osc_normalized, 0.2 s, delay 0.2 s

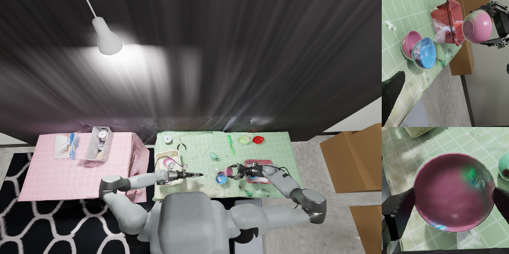R 303 -289 193, 15 74 -66, 92 -35 -18, 79. L 287 -84 183, 2 -95 -31, -17 -31 94, 100. Camera 64 -20 1560, 41 0 -91, -3 -100 -1

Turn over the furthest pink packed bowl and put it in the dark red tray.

[0.006, -0.337, -0.078, -0.228, 0.045, -0.010, -0.19, -0.025, -0.112, -0.069, 0.140, -0.260, -0.106, -1.00]
